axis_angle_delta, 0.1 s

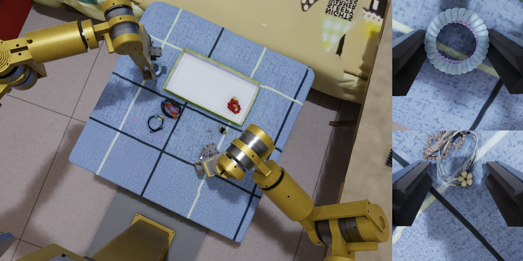R 372 -99 37, 7 8 -99, 73 -69 -1, 49. L 566 204 28, 3 -7 -100, -89 -45 0, 52. Camera 299 -74 1057, 13 6 -99, 42 -91 0

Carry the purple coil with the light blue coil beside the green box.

right position: 0.0 0.0 0.0; gripper: 4.9
left position: -0.1 0.2 -1.4; rotation: 0.54 0.44 -0.72 0.5; gripper: 3.9
